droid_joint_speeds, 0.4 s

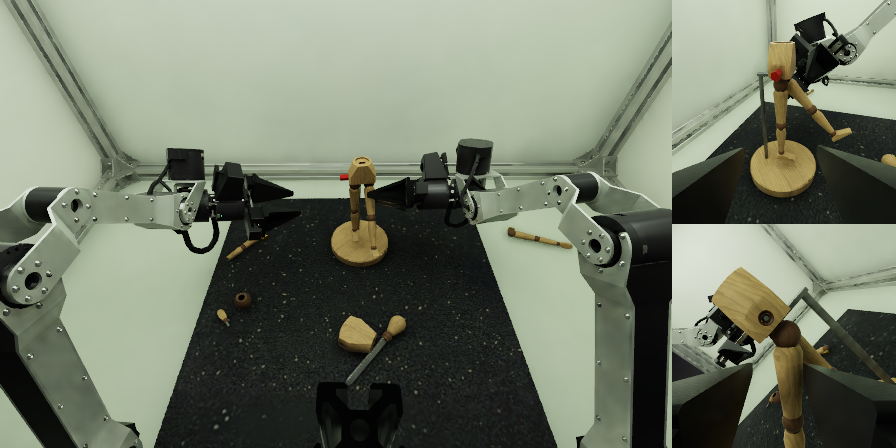R joints 10 126 79 29 -77 30, 447 -39 169, 4 100 -7, 66 -8 -75, 38. L joints -1 107 63 9 62 33, 427 118 170, 34 -90 -27, -94 -35 0, 56. Camera -44 9 591, 70 4 -71, 3 -100 -3

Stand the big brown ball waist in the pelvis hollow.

[-0.13, -0.04, 0.03, -0.42, -0.12, -0.34, 0.57, 0.21, -0.23, -0.41, -0.18, 0.01, 0.38, 0.37]
